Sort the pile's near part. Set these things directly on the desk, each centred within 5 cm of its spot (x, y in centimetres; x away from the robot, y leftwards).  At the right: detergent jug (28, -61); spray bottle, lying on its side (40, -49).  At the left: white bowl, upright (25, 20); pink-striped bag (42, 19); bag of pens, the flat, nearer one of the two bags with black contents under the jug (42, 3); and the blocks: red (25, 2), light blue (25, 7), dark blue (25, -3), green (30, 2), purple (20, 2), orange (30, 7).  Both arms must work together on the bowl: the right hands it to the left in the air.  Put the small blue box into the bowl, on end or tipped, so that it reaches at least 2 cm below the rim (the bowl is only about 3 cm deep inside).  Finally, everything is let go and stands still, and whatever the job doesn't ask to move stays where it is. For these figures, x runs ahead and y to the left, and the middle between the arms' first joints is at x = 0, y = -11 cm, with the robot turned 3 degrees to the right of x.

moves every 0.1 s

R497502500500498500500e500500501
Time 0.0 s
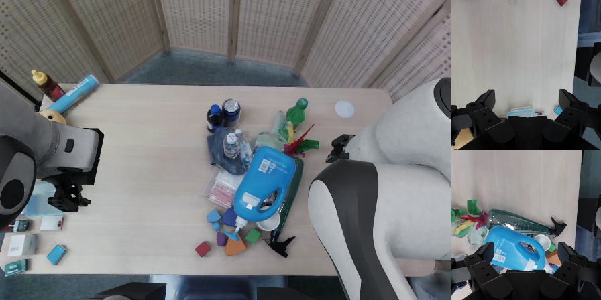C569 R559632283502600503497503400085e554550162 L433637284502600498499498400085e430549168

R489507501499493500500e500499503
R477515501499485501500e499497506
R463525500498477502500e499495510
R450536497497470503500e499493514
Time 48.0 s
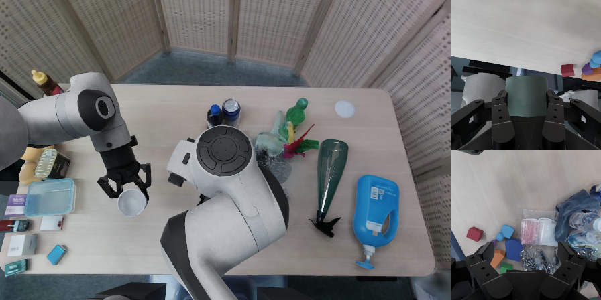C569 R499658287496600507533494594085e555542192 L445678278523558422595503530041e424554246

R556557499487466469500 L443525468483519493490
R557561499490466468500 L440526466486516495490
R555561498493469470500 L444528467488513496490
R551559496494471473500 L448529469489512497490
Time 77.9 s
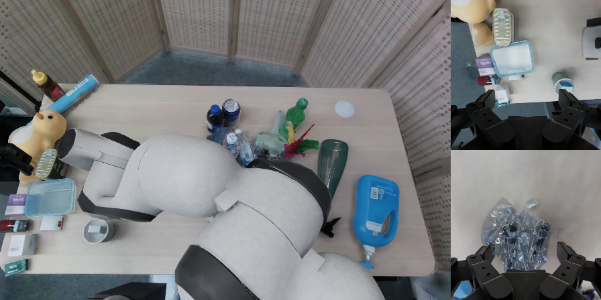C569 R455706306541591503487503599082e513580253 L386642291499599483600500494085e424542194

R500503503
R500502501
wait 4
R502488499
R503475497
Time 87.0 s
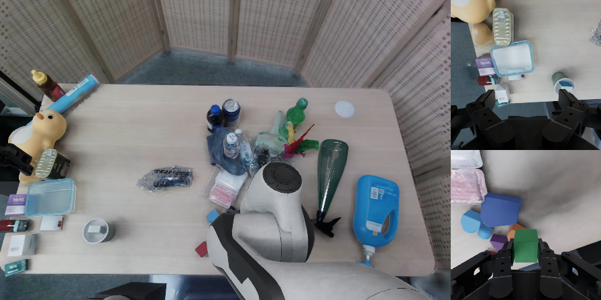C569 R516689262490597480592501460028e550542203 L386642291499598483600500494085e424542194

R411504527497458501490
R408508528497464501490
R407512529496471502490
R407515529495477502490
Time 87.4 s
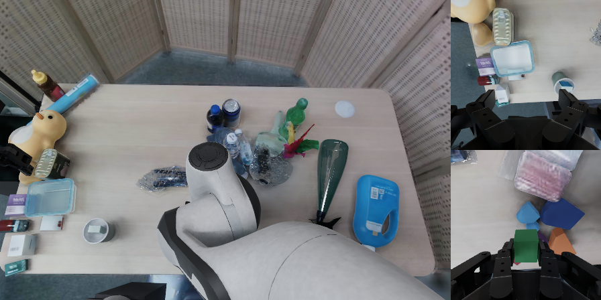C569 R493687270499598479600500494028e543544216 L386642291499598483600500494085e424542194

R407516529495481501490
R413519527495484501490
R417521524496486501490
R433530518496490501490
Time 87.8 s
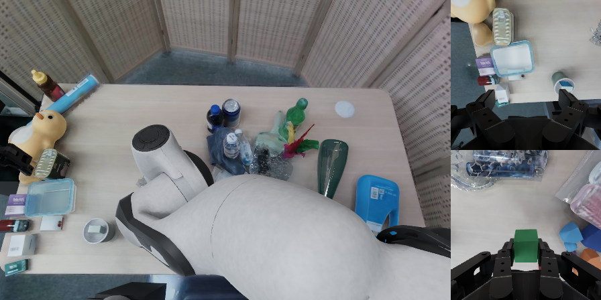C569 R471689279503598478599499511028e535551231 L386642291499598483600500494085e424542194

R447538513496493501490
R464543507496496501490
R475545505496498501490
R482541503
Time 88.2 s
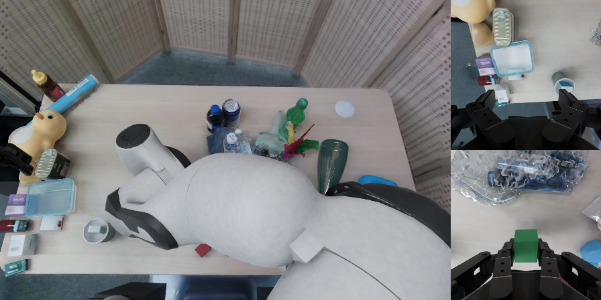C569 R464698281505597476599499516028e529558241 L386642291499598483600500494085e424542194

R484536503
R484526502
R484517501
R484511500501500502517
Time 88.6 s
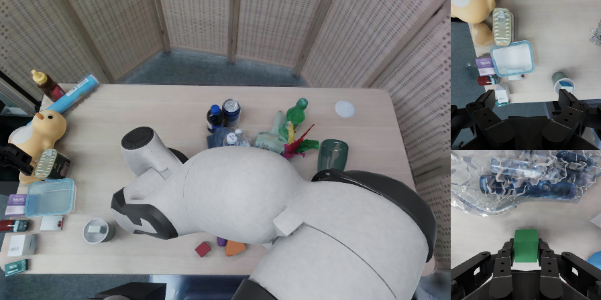C569 R464704281505596474599499515028e527562245 L386642291499598483600500494085e424542194

R484508500501500502517
R485507500501500502517
R486508500501499502511
R490506497
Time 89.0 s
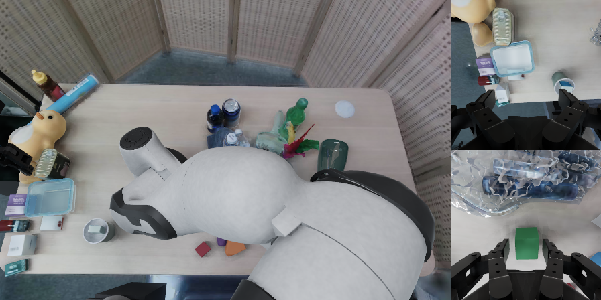C569 R463704281505597475599499515045e527562245 L386642291499598483600500494085e424542194

R494503493
R494503493
R494503493
R494503493
R493502494
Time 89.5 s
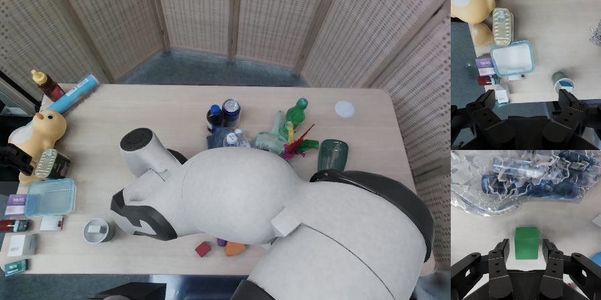C569 R463704281505597475599499516045e527562245 L386642291499598483600500494085e424542194

R494502494
R494501495
R494501496
R494501496
R494501496
R494501496
R494501496
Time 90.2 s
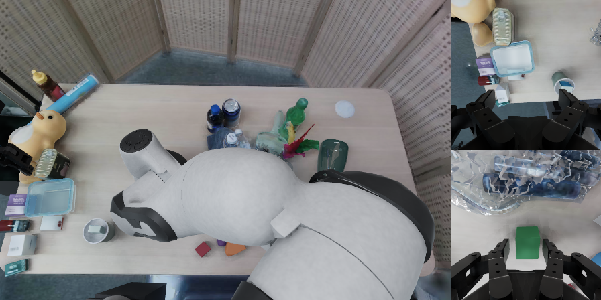C569 R463704281505597475599499516045e527562245 L386642291499598483600500494085e424542194

R495501496
R496501496
R497501497
R498500499
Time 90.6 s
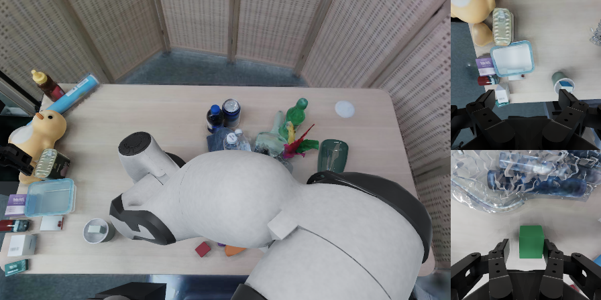C569 R462705280504597476599500517045e526562244 L386642291499598483600500494085e424542194

hold
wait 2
R500486502
R502472504
R507460504499500501533
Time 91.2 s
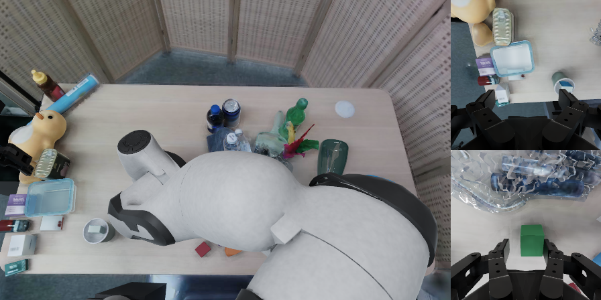C569 R461702281503597476599500515046e527560243 L386642291499598483600500494085e424542194

R514452502498498500533
R531460490498493500531
R546471479498489500522
R565484465498486499514
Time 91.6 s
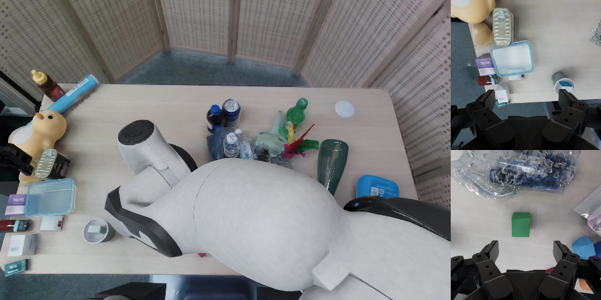C569 R468691280504597477598501521076e533553235 L386642291499598483600500494085e424542194

R577492456498484499506
R584496451499484499500
R586498451500484500500
R581499455501486501500
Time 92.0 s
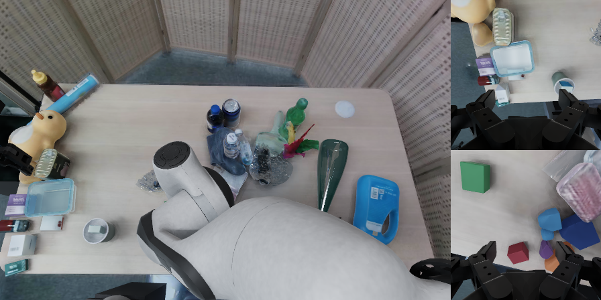C569 R491691267509596475594501535079e540546222 L386642291499598483600500494085e424542194

R575499459502487501500
R559499468502490501500
R546499476502492501500
R528498487502495501500
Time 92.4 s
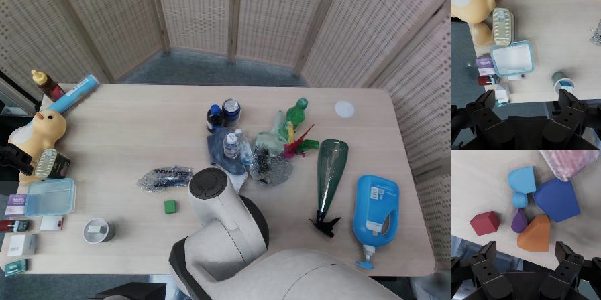C569 R508691256511597477590500544079e545542208 L386642291499598483600500494085e424542194

R515498495501497501500
R506498500
R502499502
R501500502
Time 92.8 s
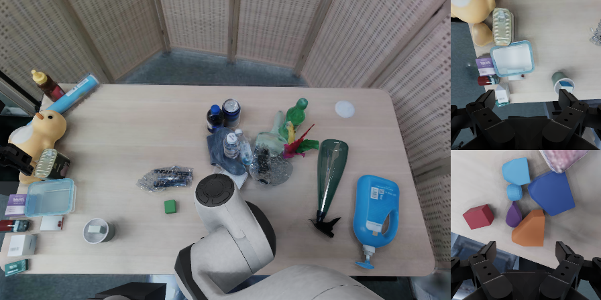C569 R510691255512597478589499545079e546542205 L386642291499598483600500494085e424542194

hold
hold
hold
hold
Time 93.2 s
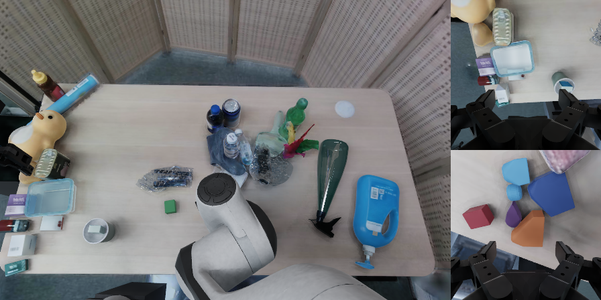C569 R510691256511597478589500545079e546542205 L386642291499598483600500494085e424542194

hold
hold
hold
hold
R501511497
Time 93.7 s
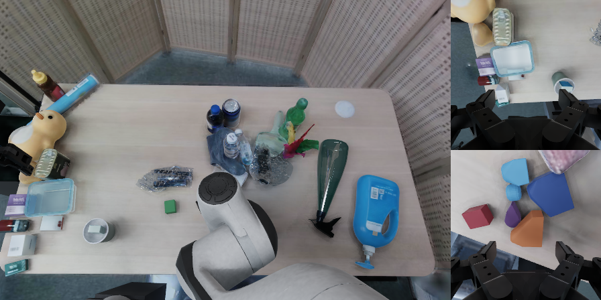C569 R511691256511597478589501546079e546542206 L386642291499598483600500494085e424542194

R502521495
R503531493
R504539492
R503537493
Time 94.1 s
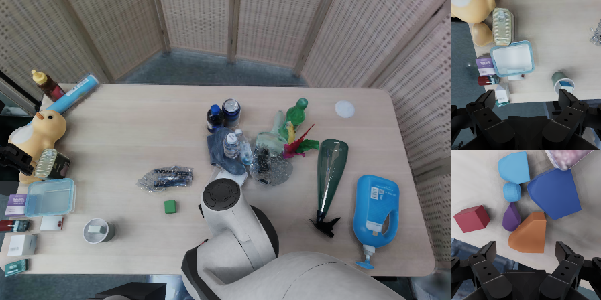C569 R511697254510597478589502546079e544543211 L386642291499598483600500494085e424542194

R502533494
R501527495
R500524497
R500516499
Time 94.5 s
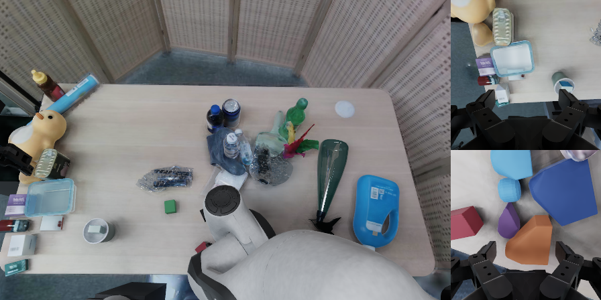C569 R512705252510597477589502546079e542545220 L386642291499598483600500494085e424542194

R500511500
R500506502501501499460
R500503503501501499460
R500503503501500499460
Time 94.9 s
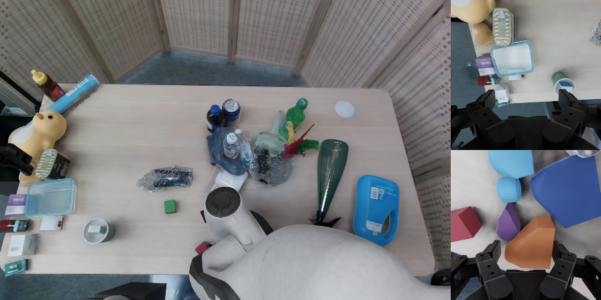C569 R512706252510597477589502546063e542546223 L386642291499598483600500494085e424542194

R500503503501500499460
R500503502501500499460
R500503502501500499460
R502493500501500499460
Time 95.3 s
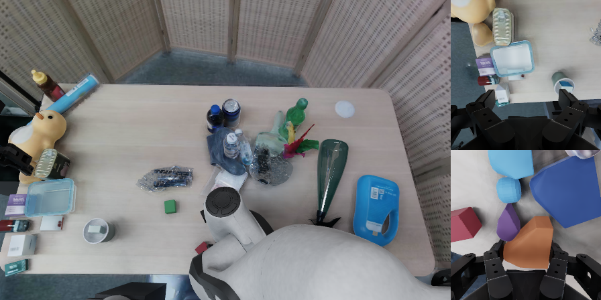C569 R512706252510597477589502546054e542546222 L386642291499598483600500494085e424542194

R504484497501500499460
R505471496
R506460495
R506459496
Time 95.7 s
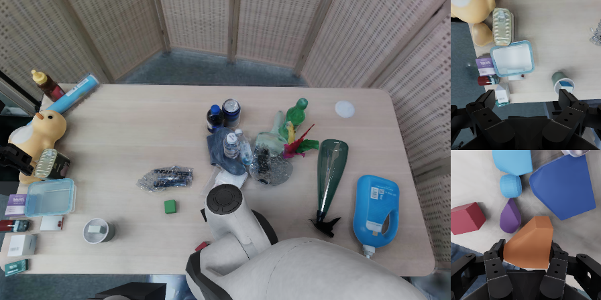C569 R512701252509597476589503545054e543544215 L386642291499598483600500494085e424542194

R505462497
R505474496
R504484495
R503492493
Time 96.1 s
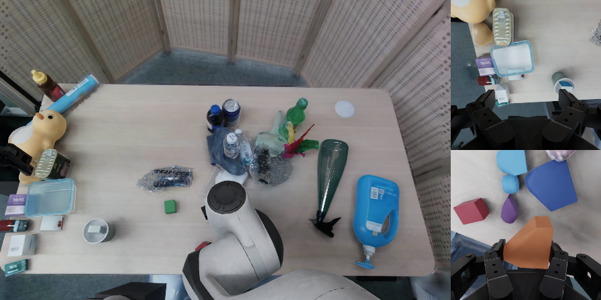C569 R513694253509597478589502546054e546542204 L386642291499598483600500494085e424542194

R501496493
R500497493
R500497493
R499497494
R499497494
R499497494
R499497494
R499497494
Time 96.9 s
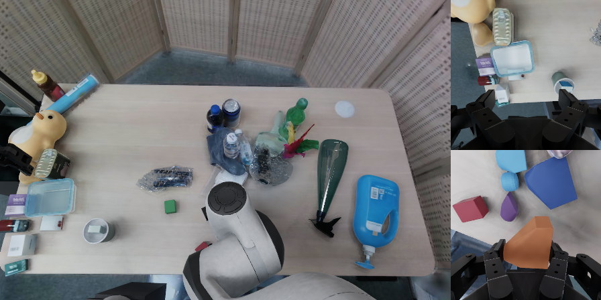C569 R513693252510597478589502546054e546542203 L386642291499598483600500494085e424542194

R499497495
R500497497
R501498498
hold
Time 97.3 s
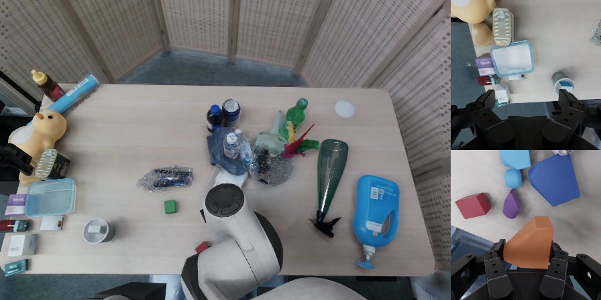C569 R513693251510597478588501547054e546542202 L386642291499598483600500494085e424542194

hold
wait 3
R487499505500499499490
R474499510500498499490
R451498519500495499490
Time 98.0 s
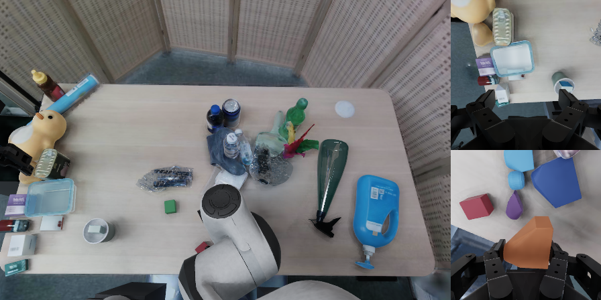C569 R510692252511597479588501548054e546542203 L386642291499598483600500494085e424542194

R434498527499492499490
R420501532498490499490
R413505535497489500490
R410510537496491500490
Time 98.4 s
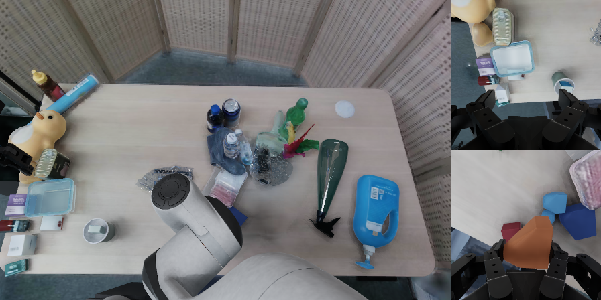C569 R489688259513598483582500558054e541544212 L386642291499598483600500494085e424542194

R410513538496493499490
R410516539496495499490
R410518541497496498490
R416521540497497498490
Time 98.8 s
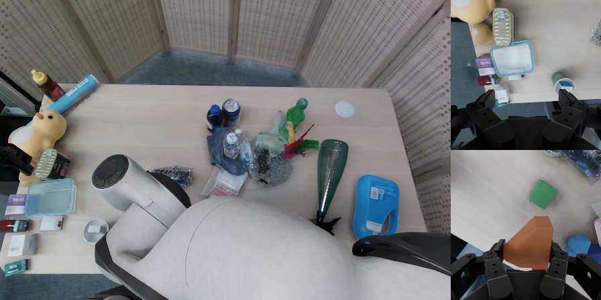C569 R464688267514597482577501564054e532551229 L386642291499598483600500494085e424542194

R423523540498498498490
R440533536
R456541532
R473548526
